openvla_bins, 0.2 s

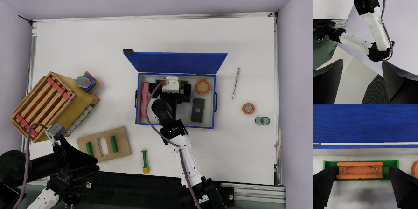R 61 -82 834, 11 -87 48, 99 5 -13, 97. L -185 170 588, 90 -24 37, 19 -54 -82, 68. Camera 896, -13 -5 -99

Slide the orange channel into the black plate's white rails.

128 128 130 127 129 128 242 128 128 128 128 128 128 172
